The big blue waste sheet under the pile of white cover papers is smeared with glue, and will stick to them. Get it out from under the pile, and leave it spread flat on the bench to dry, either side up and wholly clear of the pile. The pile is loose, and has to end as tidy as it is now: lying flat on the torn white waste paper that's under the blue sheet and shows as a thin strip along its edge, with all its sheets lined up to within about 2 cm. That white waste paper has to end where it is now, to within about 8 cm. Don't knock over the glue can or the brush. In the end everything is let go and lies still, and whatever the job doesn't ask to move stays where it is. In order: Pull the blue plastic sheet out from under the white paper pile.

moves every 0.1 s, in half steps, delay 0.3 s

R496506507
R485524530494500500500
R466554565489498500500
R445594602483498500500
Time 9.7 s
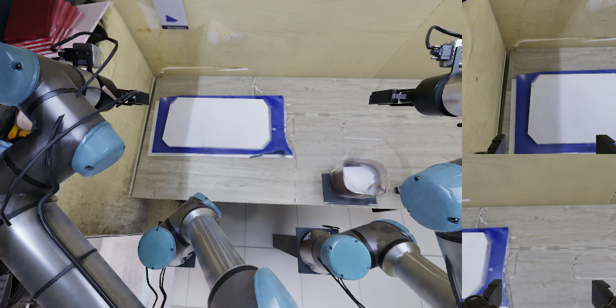C570 R594616326501587550600502495087 L427621333501588547600501495088

R423638634476496502500
R408682655472496501500
R424654624475496501500
R416686627473496499500
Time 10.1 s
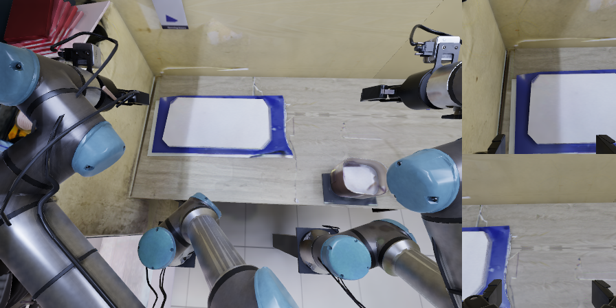C570 R590621332500588547600502495087 L427621333501588547600501495088

R411718623470496499500
R426680595476496499500
R420714593472496501500
R420740581470496499500
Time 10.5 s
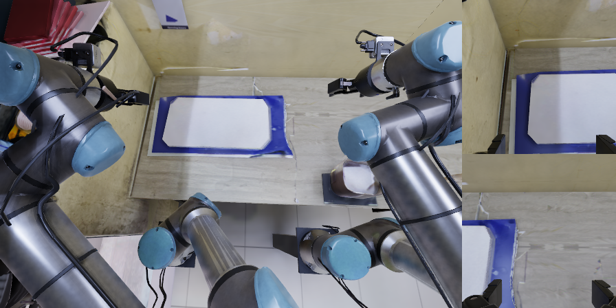C570 R580641349500593537600502497087 L427621333501588547600501495088

R436696561476498499500
R436716550473498499500
R440722537474498498500
R443724526474498498500
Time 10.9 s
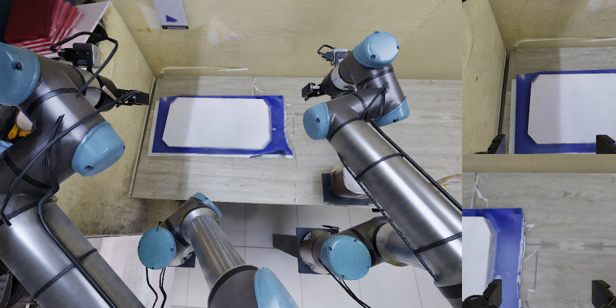C570 R571666361499597526600501498087 L427621333501588547600501495088

R451706514477498498500
R462662505482500499500
R476610499487500499500
R487566499492500500500
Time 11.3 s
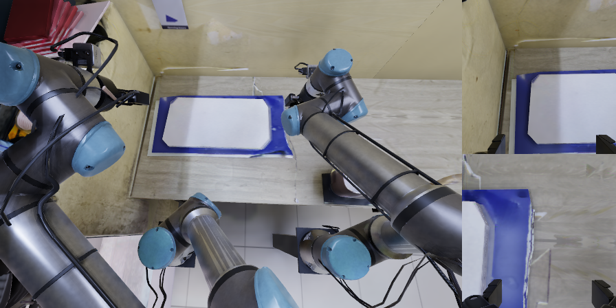C570 R563692366500599515600500499087 L427621333501588547600501495088

R493534499
R496518499
R497508500
R500504500
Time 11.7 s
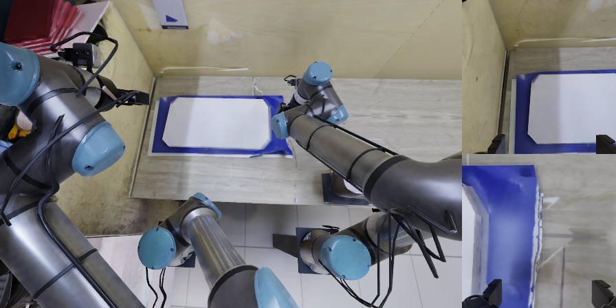C570 R560708367500600509600500499087 L427621333501588547600501495088

hold
hold
hold
hold
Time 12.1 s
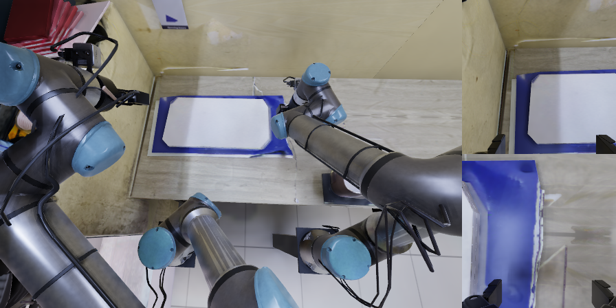C570 R560709367500600508600500499087 L427621333501588547600501495088

R499508501497500500460
R497518500496500499460
R494526500493500499460
R496528499492500500490
R496528499492500500461
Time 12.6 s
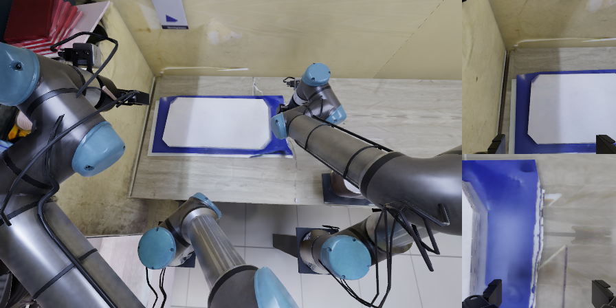C570 R560710367500600508600500499087 L427621333501588547600501495088

R496528499492500500476
R497526500492500500491
R497526500492498500495
R499524499493498499500
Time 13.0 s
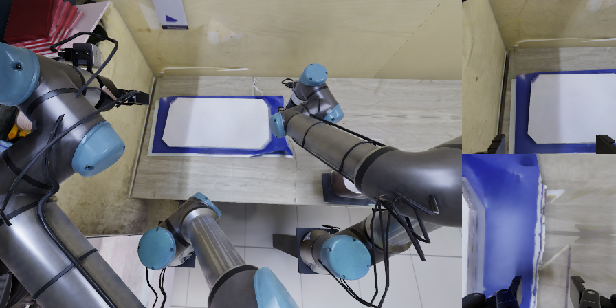C570 R559713367500600505600500499049 L427621333501588547600501495088

R499520499493498499500
R500518500
R500516500
R500516500
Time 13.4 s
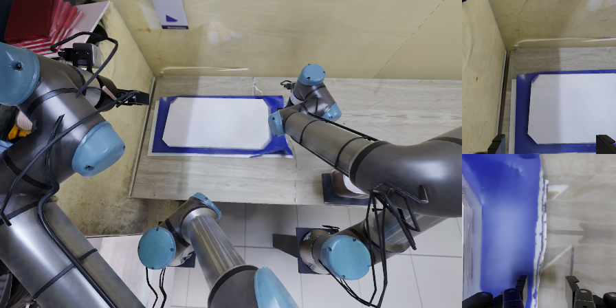C570 R559716367500600502600500500041 L427621333501588547600501495088

R500512500
R500510500
R500510500
R500508500
